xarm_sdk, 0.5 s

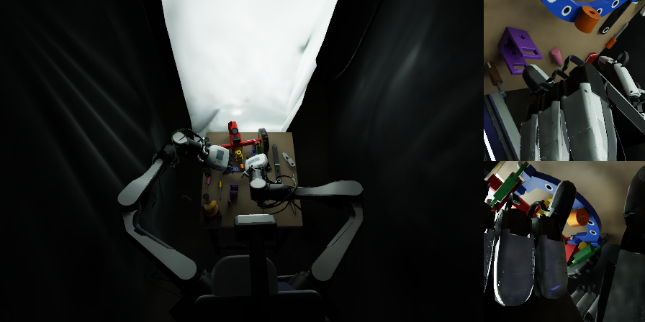R 411 -36 94, 2 38 -93, -100 5 0, 47, tips 48 108 63, 50 36 70, 27 74 -2, 39 71 -18, 48 69 -36. L 431 131 98, -45 -6 -89, 10 -99 1, 45, tips 32 -114 65, 36 -37 73, 25 -74 9, 40 -72 -4, 57 -69 -15. Camera -100 38 1163, 49 -1 -87, 1 -100 1
right.set_servo_cartesian([410.7, -36.1, 93.9, -179.9, 22.2, -92.7])
right.set_gripper_position(423)
right.move_thumb(48.1, 107.8, 63.3)
right.move_index(49.7, 35.6, 69.6)
right.move_middle(27.2, 73.7, -2.4)
right.move_ring(39.0, 71.2, -18.0)
right.move_little(47.9, 68.8, -36.2)
left.set_servo_cartesian([431.0, 131.1, 98.5, 179.2, 27.0, 5.5])
left.set_gripper_position(380)
left.move_thumb(31.6, -114.4, 65.4)
left.move_index(35.8, -36.6, 73.3)
left.move_middle(25.2, -74.0, 8.7)
left.move_ring(40.4, -72.3, -4.4)
left.move_little(57.0, -69.2, -15.4)

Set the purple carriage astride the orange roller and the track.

right.set_servo_cartesian([391.8, 15.3, 79.5, -179.8, 22.3, -94.2])
right.set_gripper_position(477)
right.move_thumb(48.1, 107.1, 63.2)
right.move_index(49.8, 35.8, 69.5)
right.move_ring(39.1, 71.2, -17.9)
right.move_little(47.8, 68.7, -36.2)
left.set_servo_cartesian([441.7, 150.2, 99.3, 178.8, 30.1, 16.6])
left.set_gripper_position(364)
left.move_index(35.8, -36.9, 73.3)
